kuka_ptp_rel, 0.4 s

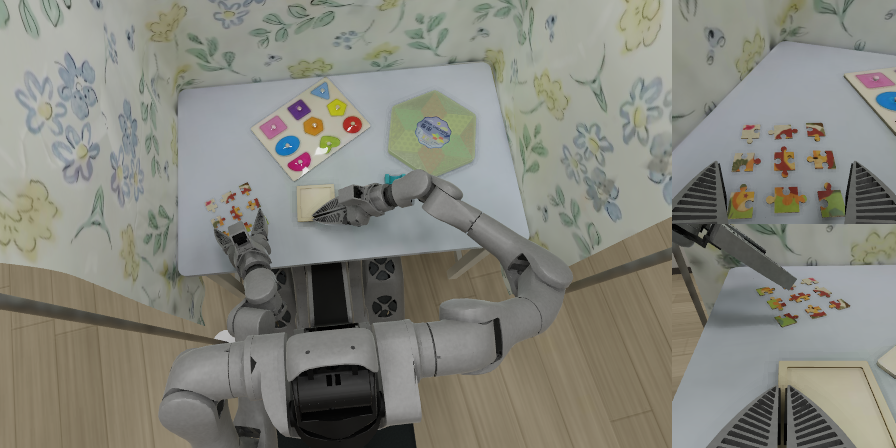R joints -66 -59 -44 -115 27 -22 47, 395 11 33, 5 78 -62, 100 -6 0, 4. L joints 127 -4 18 -155 -11 56 43, 387 226 77, 73 27 -62, 34 -94 0, 119. Camera -11 -11 1272, 29 -2 -96, -10 -99 -1

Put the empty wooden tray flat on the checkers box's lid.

R: PTP_REL {A1 -0.02, A2 -0.04, A3 0.04, A4 0.16, A5 0.00, A6 0.17, A7 0.12}
R: GRIP(0.0)
L: GRIP(119.9)
